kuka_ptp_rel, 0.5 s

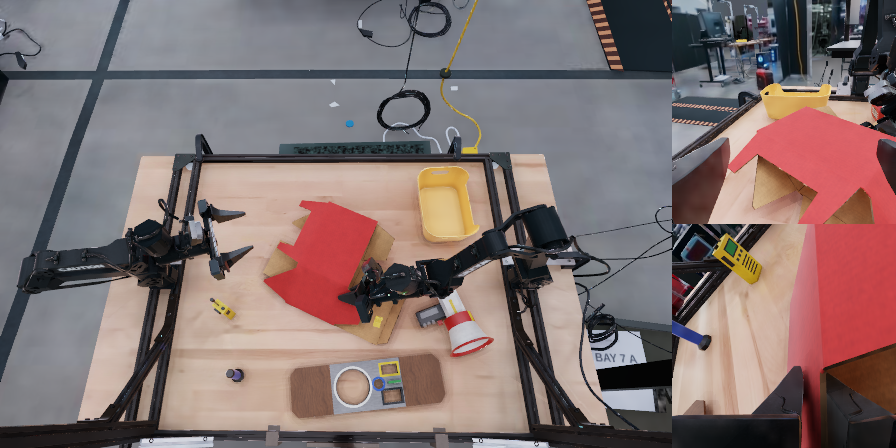R joints 10 109 38 44 7 50, -59 -4 60, -3 90 -44, 70 -29 -65, 5. L joints 7 5 1 1 -10 3, 60 222 190, 29 -96 -3, -96 -29 -5, 80. Camera -299 -2 1032, 41 2 -91, 0 -100 -2

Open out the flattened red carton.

R: PTP_REL {A1 1.45, A2 -6.90, A3 2.55, A4 -12.56, A5 3.28, A6 -6.18}
R: GRIP(0.0)
L: PTP_REL {A1 3.44, A2 22.58, A3 13.09, A4 0.42, A5 8.86, A6 1.31}
L: GRIP(56.8)
